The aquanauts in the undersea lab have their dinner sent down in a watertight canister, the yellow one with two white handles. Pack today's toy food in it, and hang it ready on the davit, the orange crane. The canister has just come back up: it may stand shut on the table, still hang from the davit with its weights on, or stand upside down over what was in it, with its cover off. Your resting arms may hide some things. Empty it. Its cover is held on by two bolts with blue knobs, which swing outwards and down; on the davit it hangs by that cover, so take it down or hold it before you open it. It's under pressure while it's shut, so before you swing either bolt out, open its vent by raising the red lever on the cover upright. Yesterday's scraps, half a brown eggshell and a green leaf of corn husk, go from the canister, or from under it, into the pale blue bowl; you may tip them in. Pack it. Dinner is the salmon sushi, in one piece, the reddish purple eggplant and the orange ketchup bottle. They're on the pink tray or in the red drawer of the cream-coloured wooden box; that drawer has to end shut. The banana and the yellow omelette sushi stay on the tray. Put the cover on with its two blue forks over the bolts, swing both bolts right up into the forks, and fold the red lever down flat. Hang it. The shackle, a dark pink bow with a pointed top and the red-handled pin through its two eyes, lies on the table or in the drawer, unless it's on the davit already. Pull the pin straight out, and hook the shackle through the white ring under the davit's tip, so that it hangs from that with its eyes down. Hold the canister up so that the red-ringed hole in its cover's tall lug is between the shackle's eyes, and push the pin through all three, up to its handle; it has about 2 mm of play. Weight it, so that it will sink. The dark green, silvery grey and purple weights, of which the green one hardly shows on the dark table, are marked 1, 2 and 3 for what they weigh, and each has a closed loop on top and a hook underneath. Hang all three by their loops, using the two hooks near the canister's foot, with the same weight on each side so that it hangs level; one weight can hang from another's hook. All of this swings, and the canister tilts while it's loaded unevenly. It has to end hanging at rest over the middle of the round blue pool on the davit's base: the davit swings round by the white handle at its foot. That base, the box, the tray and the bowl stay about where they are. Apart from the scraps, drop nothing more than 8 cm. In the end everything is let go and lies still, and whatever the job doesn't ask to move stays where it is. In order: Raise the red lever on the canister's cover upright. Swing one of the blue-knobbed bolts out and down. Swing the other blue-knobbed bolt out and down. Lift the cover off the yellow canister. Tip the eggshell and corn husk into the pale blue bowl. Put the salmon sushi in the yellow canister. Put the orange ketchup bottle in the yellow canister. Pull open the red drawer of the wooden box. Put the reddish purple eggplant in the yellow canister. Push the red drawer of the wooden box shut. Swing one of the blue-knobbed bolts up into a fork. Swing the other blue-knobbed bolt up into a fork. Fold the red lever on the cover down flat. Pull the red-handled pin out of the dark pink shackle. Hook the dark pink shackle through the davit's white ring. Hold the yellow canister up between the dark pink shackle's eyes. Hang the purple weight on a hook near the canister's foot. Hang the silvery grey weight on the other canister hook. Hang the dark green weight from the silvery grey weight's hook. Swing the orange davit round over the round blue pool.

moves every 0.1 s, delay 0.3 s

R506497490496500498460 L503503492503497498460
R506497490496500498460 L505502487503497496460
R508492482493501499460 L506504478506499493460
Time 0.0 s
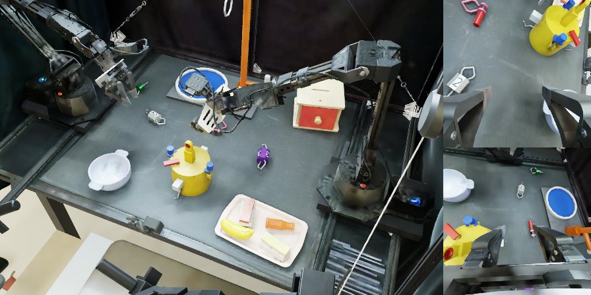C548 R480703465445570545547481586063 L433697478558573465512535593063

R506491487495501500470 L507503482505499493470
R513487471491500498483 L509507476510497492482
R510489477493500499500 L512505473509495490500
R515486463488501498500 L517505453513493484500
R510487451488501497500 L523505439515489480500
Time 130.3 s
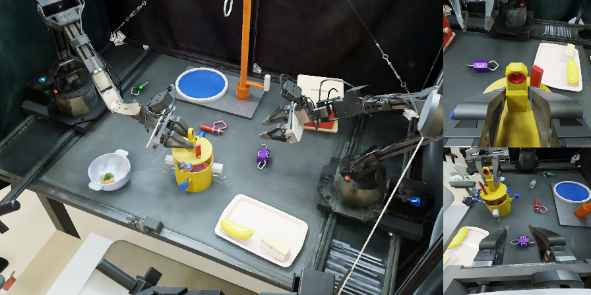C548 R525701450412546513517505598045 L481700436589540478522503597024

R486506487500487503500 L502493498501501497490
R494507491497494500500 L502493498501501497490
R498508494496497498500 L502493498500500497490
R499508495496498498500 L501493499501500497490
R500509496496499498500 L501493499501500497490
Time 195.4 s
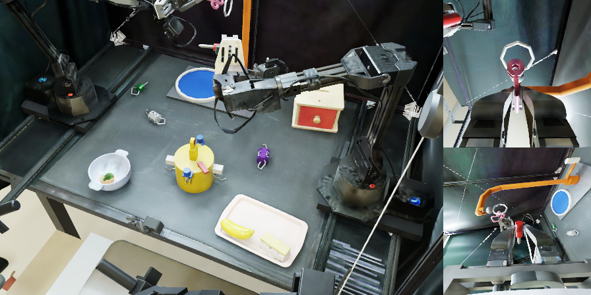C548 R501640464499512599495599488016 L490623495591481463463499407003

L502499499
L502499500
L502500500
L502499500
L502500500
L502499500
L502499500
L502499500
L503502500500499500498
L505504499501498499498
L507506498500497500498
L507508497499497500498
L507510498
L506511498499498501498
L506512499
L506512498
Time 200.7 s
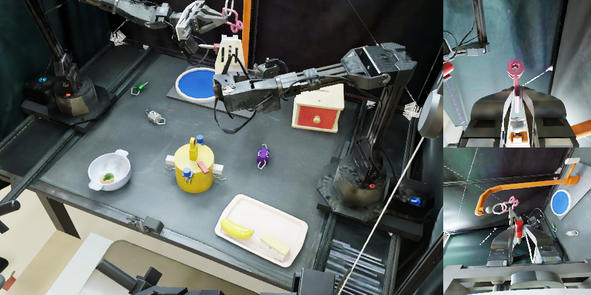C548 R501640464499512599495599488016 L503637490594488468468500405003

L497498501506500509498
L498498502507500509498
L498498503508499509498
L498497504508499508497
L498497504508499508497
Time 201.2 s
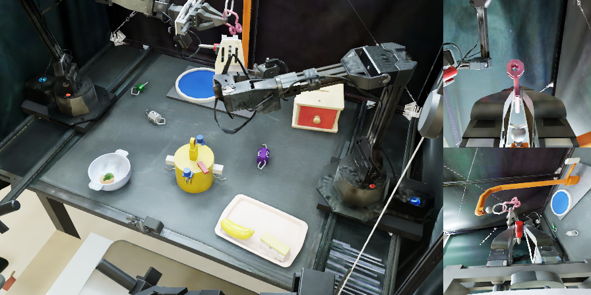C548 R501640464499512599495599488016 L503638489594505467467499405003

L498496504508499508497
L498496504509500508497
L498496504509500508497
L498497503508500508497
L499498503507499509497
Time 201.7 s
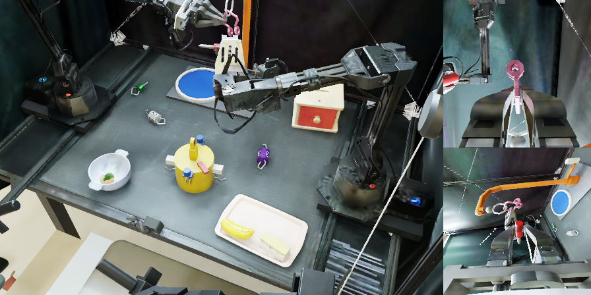C548 R501640464499512599495599488016 L502639490592523468468500405004

L500499503506499509497
L501499503506500509497
L501499503506500509497
L501500503505499508497
L500499502504499507497
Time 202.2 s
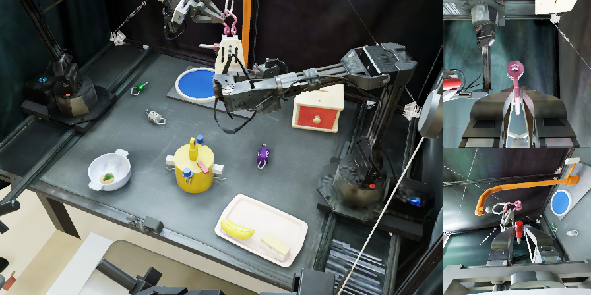C548 R501640464499512599495599488016 L501638490587541471467504406004

L501500501503500505497
L501500501503500504497
L501499502502499504497
L501499502502499504497
hold
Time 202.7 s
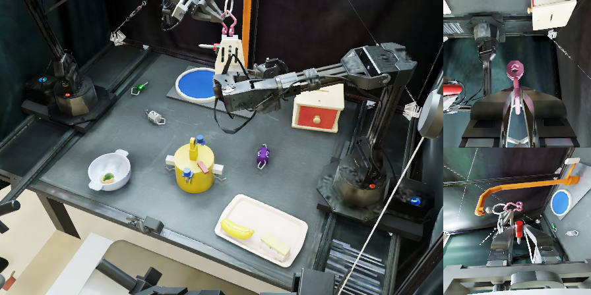C548 R501640464499512599495599488016 L500639491581553474466506406004

L502499501
L502499501
L502500501
L502499500
L502499500
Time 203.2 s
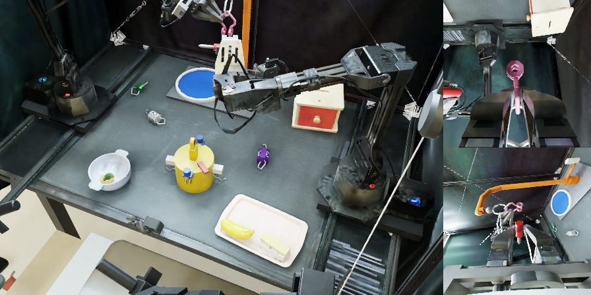C548 R501640464499512599495599488016 L500639491578557475466506406004

L502499501
L501498501
L501498501
L501498501
L501498501
L501498501
L501498501
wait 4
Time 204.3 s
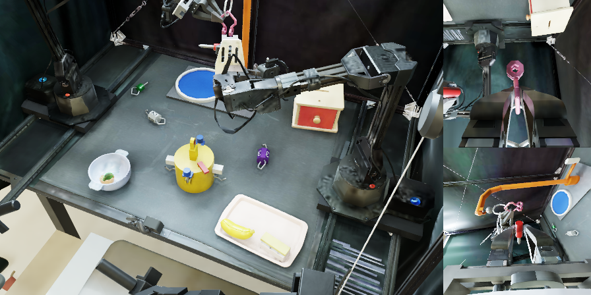C548 R501640464499512599495599488016 L501639491578557476466506406004

L500501500500500500531
L500500500500500500531
L500500500500500500522
L500500500500500500505
hold
hold
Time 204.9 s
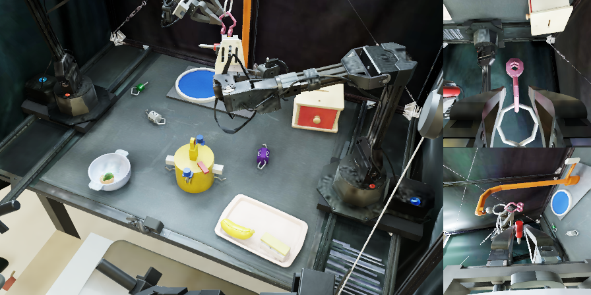C548 R501640464499512599495599488016 L501638491579557476466506406031

hold
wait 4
L490493503500500500517
L480486506500500500517
L472482507497500501509
L469484507493500502500
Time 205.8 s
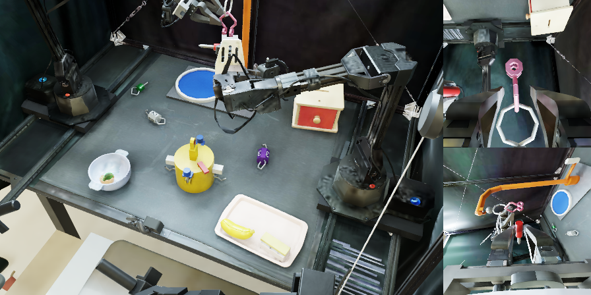C548 R501640464499512599495599488016 L501638491579557476466506406033

L476503498481499507500
L482517488471500510500
L487529481461500514500
L488531477456499515500
L488531477453497516500
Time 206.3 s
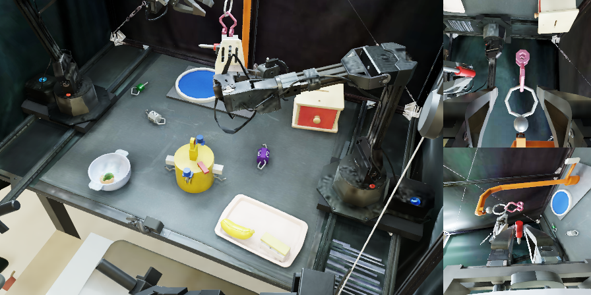C548 R501640464499512599495599488016 L491632491577555468466492406049

L488530476452496516500
L488529476451495518500
L488529477451494519500
L488529477451492520500
L488531476451492522500
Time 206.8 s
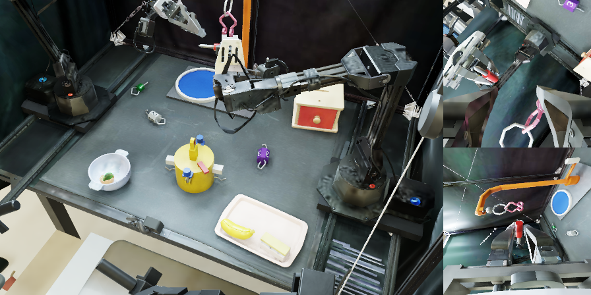C548 R501640464499512599495599488016 L485644481567539437477430432049

L488534473451491524500
L487536472451490526500
L486541471452488529500
L485543470453487531500
L484547469456485533500
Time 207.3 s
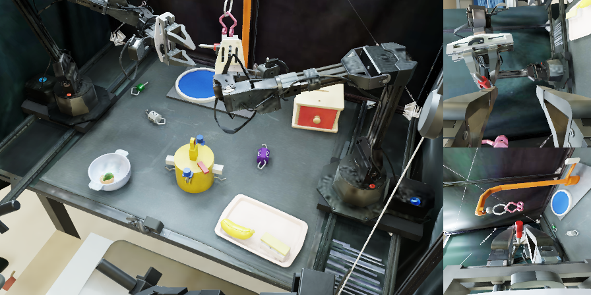C548 R501640464499512599495599488016 L481655470568509428509400496049

L484550468458483535500
L482553467462481536500
L482555468466479537500
L482556469470477536500
L482554471472475535500
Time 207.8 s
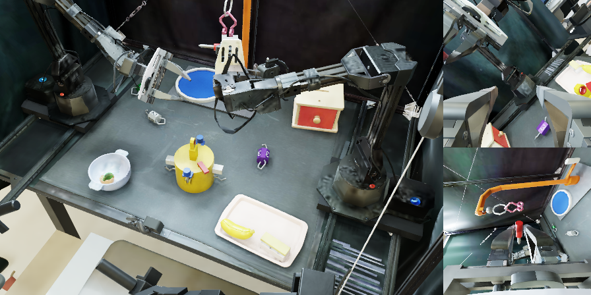C548 R501640464499512599495599488016 L475671455581498441543435562049

L487545476477476529500
L490537480483477524500
L500530489491484515500
L507526494496491508500
L513522499499496502500
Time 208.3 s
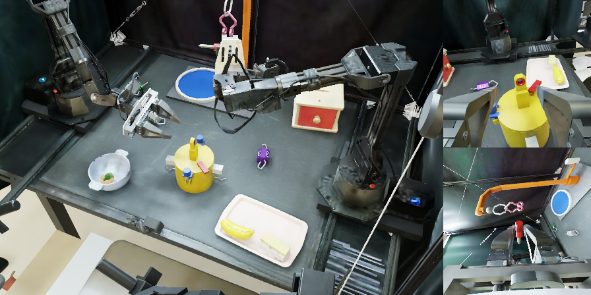C548 R501640464499512599495599488016 L468690441591520463540489591049

L515520501
L511511503
L506503503
L503499503
L502499503
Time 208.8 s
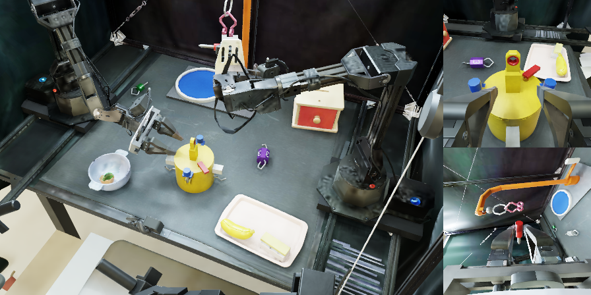C548 R501640464499512599495599488016 L470702436591531473527503596049

L502499503
L502498503
L502498503
L502499503
L502499503
L502499503
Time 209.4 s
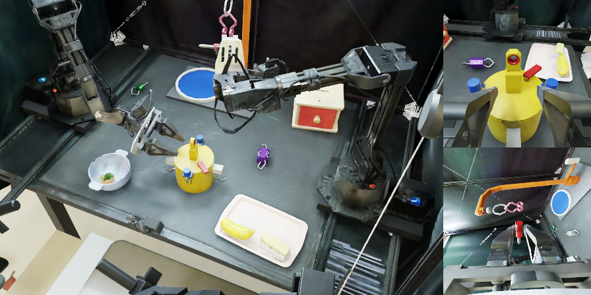C548 R501640464499512599495599488016 L471703436591531474527502596049

L502499503
L502499503
L502499503
L510502501
L516505499
L517504498
L515504497
L512504497
L510504497
L509503498
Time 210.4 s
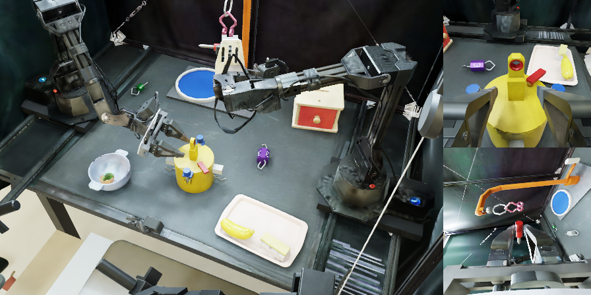C548 R501640464499512599495599488016 L476704436592530474526501596049

L506502498
L506501499
L506501499
L508502499
L506501499
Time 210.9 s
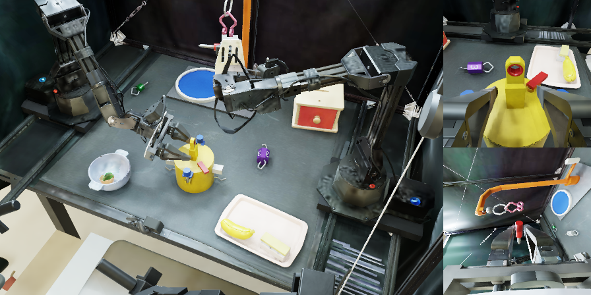C548 R501640464499512599495599488016 L480706435592530474527501596049

L503500500
hold
hold
hold
hold
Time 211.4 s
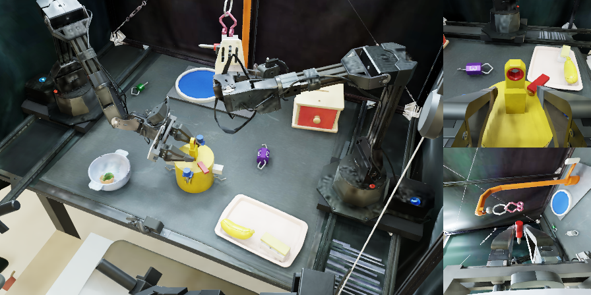C548 R501640464499512599495599488016 L482706434592530474527501596049

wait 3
L500500500500500500460
L500500500500500500460
L500500500500500500464
L499500499500501500477
L499500499500501500477
L500499500500500500477
L499499500
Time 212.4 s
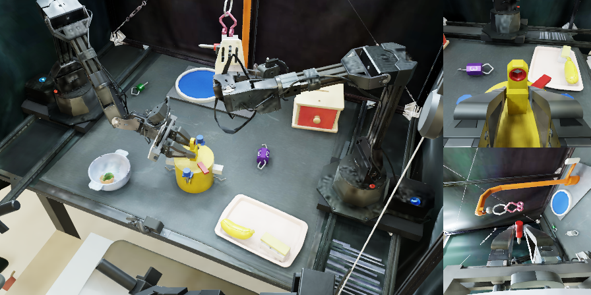C548 R501640464499512599495599488016 L482706434592530474527501596024

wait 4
L499498499
L500497500
L500496500
L500495499
L500495499
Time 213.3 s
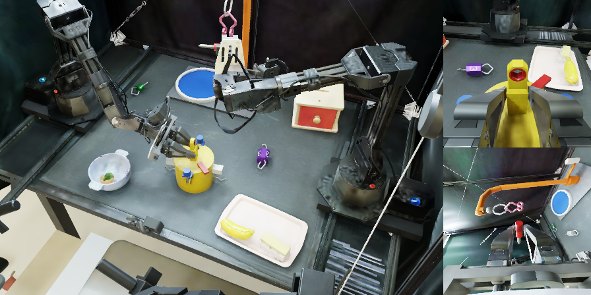C548 R501640464499512599495599488016 L482706434592530474527502596024

L500494498
L500494499
L500494498
L500494498
L500493498
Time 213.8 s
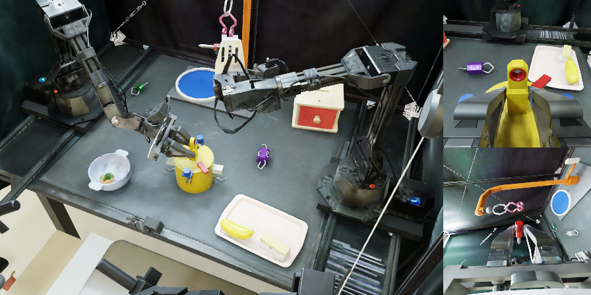C548 R501640464499512599495599488016 L482706435592531475526502597024

L501492499
L501492498
L500491498
L501491498
L501489497
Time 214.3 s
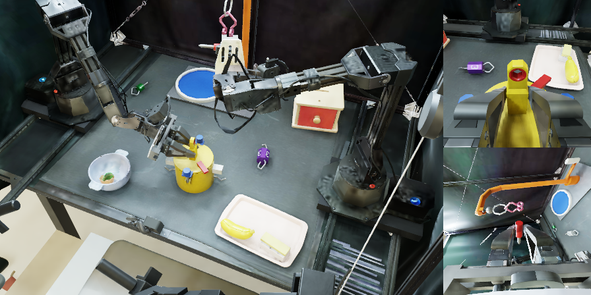C548 R501640464499512599495599488016 L482706435591532475526502597024

L501490497
L501490497
L501490498
L501490498
L501490498
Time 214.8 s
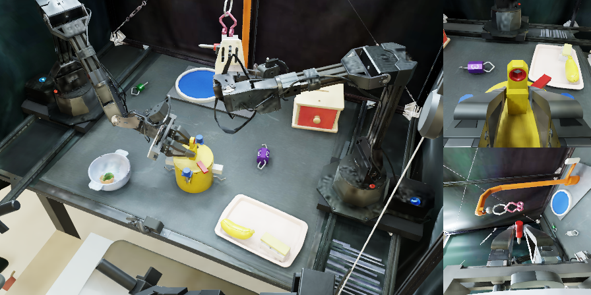C548 R501640464499512599495599488016 L482706435591532475526501597024

L501490498
L501490498
L502490498
L502490498
L501492497
L501492497
L501492497
L501492498
L501492498
L501492498
L501493498
L502493499
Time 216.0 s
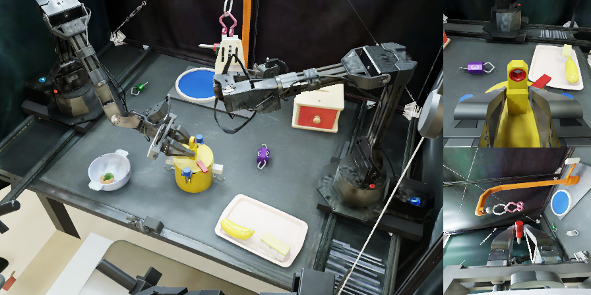C548 R501640464499512599495599488016 L482706435591532475526502597024

L501494498
L501494498
L501494498
L501494498
L501494498
L502494499
L502495499
L501497499
L501498498
L501498499
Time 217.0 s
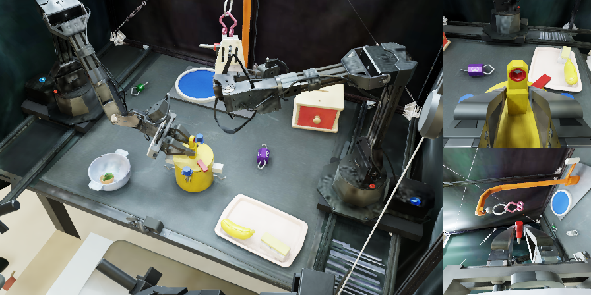C548 R501640464499512599495599488016 L482704435592531475526502596024

L501498499
L501498499
L501498499
L501498499
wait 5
L500488502
L501476503
L506469514500501500490
L512470525499502501490
L518476538
L520484547501502501490
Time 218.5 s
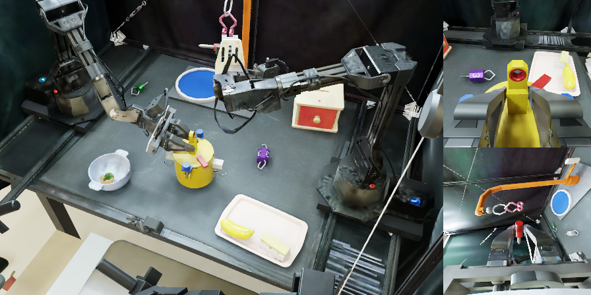C548 R501640464499512599495599488016 L482700435592530474527501596024

R500499503499503500490 L519490549502503502490
R501500505498505500490 L517492549502504503490
R500500507498507499490 L516492548502504503490
R500501508498508499490 L516492547502504502490
R499501508498507499490 L517492547503503502490
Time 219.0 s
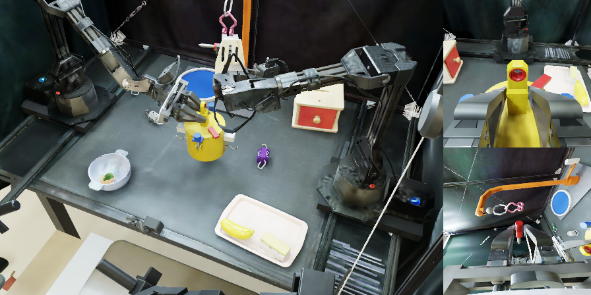C548 R501640464500512599495599488016 L490686448591528470530502595024

R500501508497507499490 L516492543503504501490
R499501504498505500490 L513494531504503501490
R499502504498505500490 L514491529504503500490
R498501502499503499490 L510493520503502500490
R499501505498504499490 L514490529502502500490
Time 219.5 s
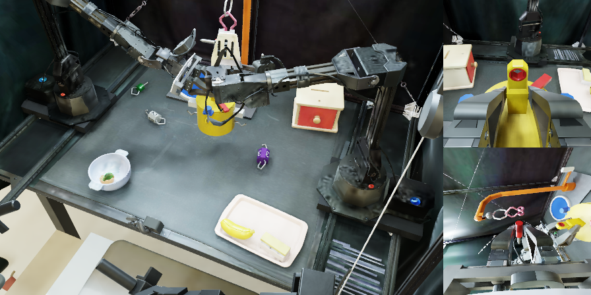C548 R502640467511515598494599485016 L498680469589530465535503594024

R500501506498506499490 L517487536501502500490
R500501507497507499490 L521483543501503500490
R500501507497507499490 L517484535
R500501507497507500490 L511488523
R500503506498506500490 L507490509
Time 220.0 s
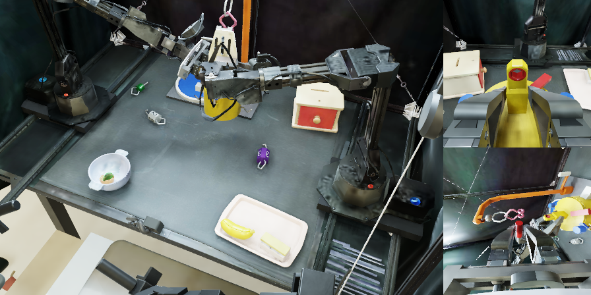C548 R502640469517517597493598484016 L502676478587531462540502592024

R499507505498504500490 L505488503
R499506502 L504492503
R499504501 L503495504
R499502500 L503497504
R499501500 L504498504498497500490
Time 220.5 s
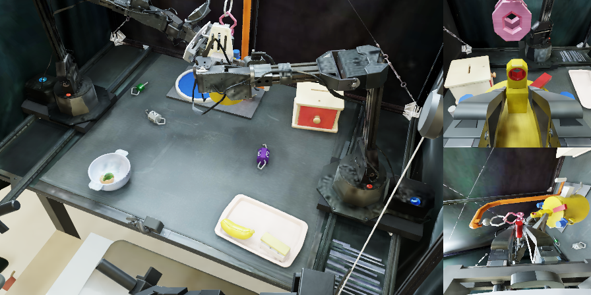C548 R503641472526520594492598482016 L506668487586532460543500591024

R499501500 L504498504498497500490
L504498504497497500490
L503497504497497500490
L503498504498498500490
L503498504498498500490
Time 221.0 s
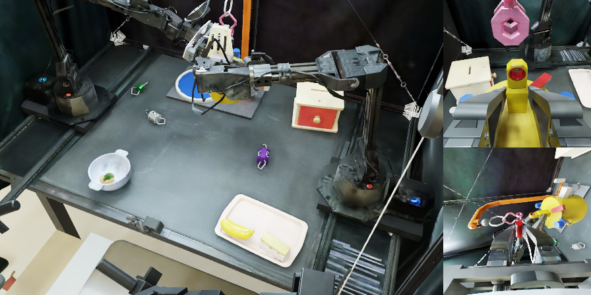C548 R503642472527520594492598481016 L506668487586533460543499590024

L504498504498498500490
L504498505498497500490
L504499506498497500490
L504499505498497500490
L503499504498497500490
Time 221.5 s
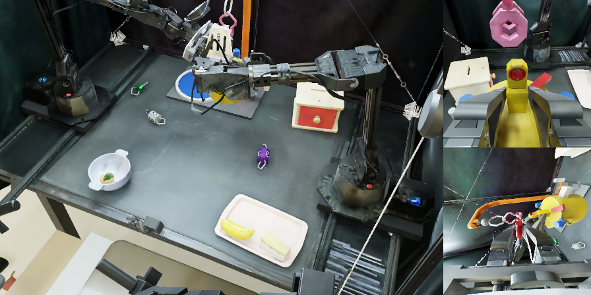C548 R503642472527521594492598481016 L506667487585532459543499590024

L503499505498497501490
L503499505498497501490
L504499505498497500490
L504498505498497500490
L504498505498497500490
L503499505498497500490
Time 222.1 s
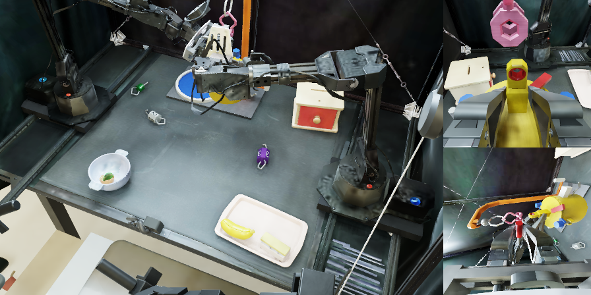C548 R503642472527521594492598481016 L506667487585533459543499590024

L504498505498497500490
L504499505498497500490
L503499505498497500490
L503496505498497500490
L503494505499497500490
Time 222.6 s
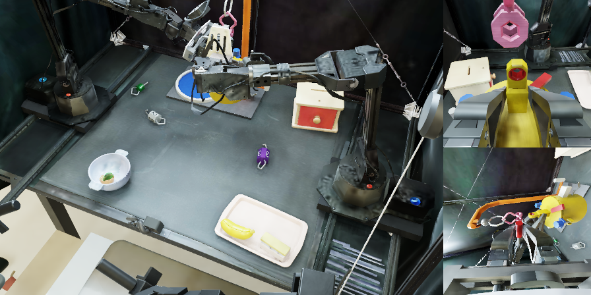C548 R503642472527521594492598481016 L506667487586532459543499590024

L503491504
L504490504499497500490
L504489504499497500490
L503489503
L503493503
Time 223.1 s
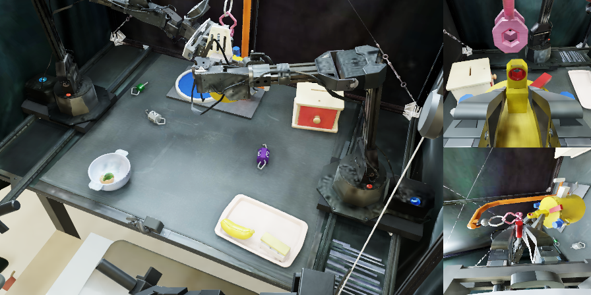C548 R503642472527521594492598481016 L506666487586532460543499590024

L504495503
L504497503498497499490
L504498502498497500490
L504498502498497500490
L503499502
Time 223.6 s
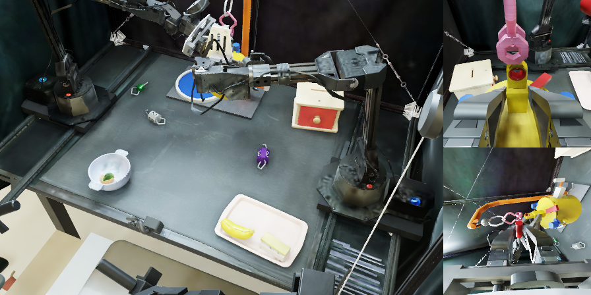C548 R503642472527521594492598481016 L506663488586533461542498591024

L503499502
L503499502
L503499502
L503498502
L503499502
L502499501
L502499500
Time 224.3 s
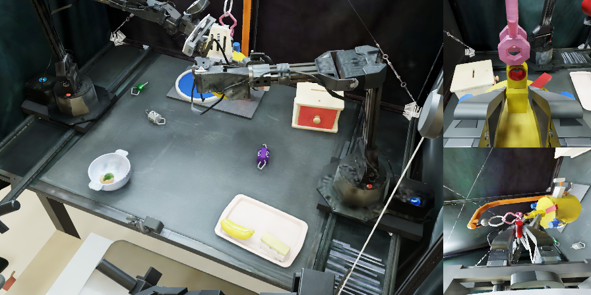C548 R503642472527521594492598481016 L506663488586533461542498591024

L502499500
L502499501
L502499501
L502499501
L502497501
L502495501
L502493502
L502493502499500500490
L502492501
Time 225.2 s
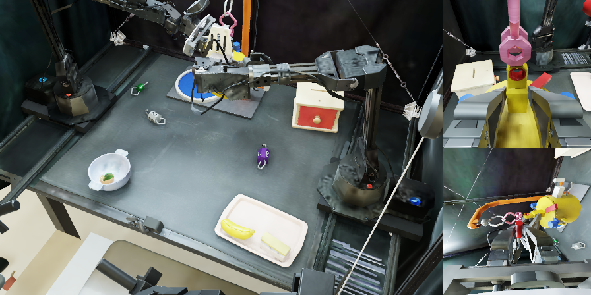C548 R503642472527521594492598481016 L506663488586533462541498591024

L502492502
L502492503
L503493503
L503492504
L503492504
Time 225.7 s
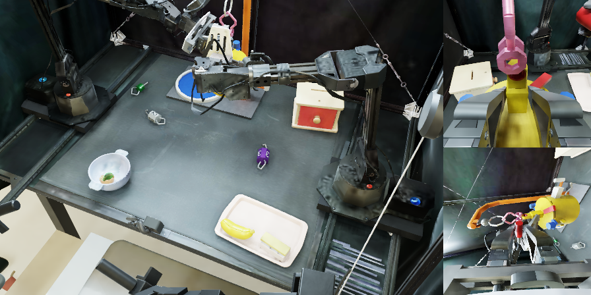C548 R503642472527521594492598481016 L506661487586533460543498590024

L503491504
L503492504499499500490
L502492504
L502492504
L503493505
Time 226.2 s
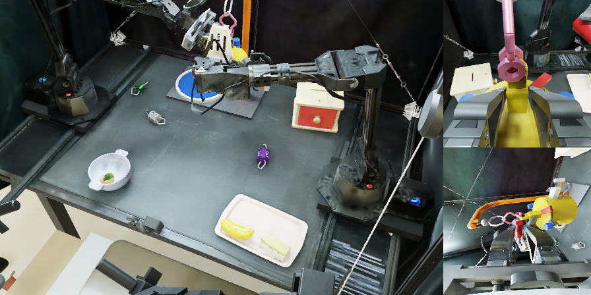C548 R503642472527521594492598481016 L506658487585533460543498590024

L503495505
L503497505
L503498505
L504497505
L503497505
